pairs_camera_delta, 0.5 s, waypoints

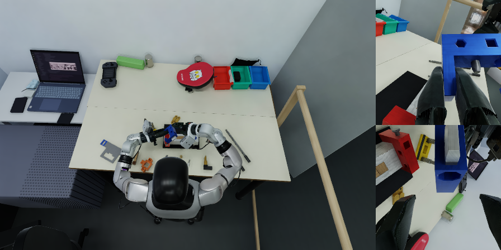R -48 19 1020, -75 -2 67, -58 -48 -66, 65. L -107 30 1064, 95 -29 13, 29 64 -72, 10. Camera 1126, 2 -48 -88

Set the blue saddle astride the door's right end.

R: position x=-18 y=-1 z=+17 rotation rx=+0.0 ry=+0.2 rz=+0.4 grip=-26 | L: position x=+0 y=-1 z=+0 grip=-10
